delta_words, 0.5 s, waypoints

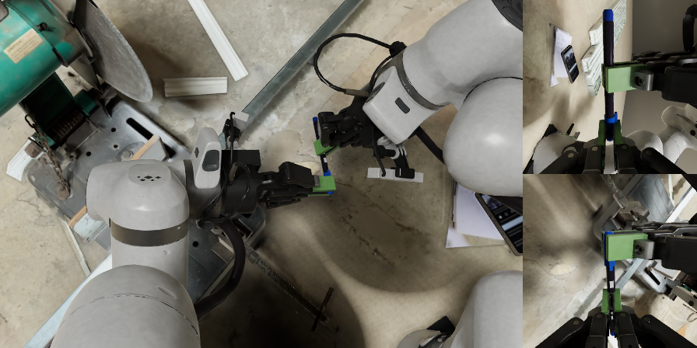R 100 707 316, -49 87 -6, -86 -49 -14, 7. L 98 713 252, 97 23 11, 23 -97 4, 12. Camera 1000, 0 93 36, 100 0 0

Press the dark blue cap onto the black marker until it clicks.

R right 1 away 2 close 7 L right 1 up 1 near 2 close 12
